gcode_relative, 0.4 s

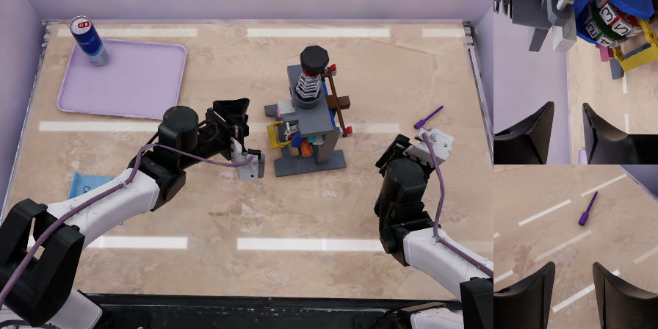R 359 -322 99, 86 -44 -26, -47 -88 -6, 41. L 412 16 163, 55 -78 -28, -43 2 -90, 30. Camera 1 -10 907, 37 3 -93, 2 -100 -2

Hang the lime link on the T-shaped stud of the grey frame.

T1 G91 G1 X19.7 Y-37.1 Z-1.9 A1.2 B1.2 C-8.0 S42.0
T2 G91 G1 X-2.1 Y11.5 Z-0.3 A1.6 B8.2 C4.3 S28.8
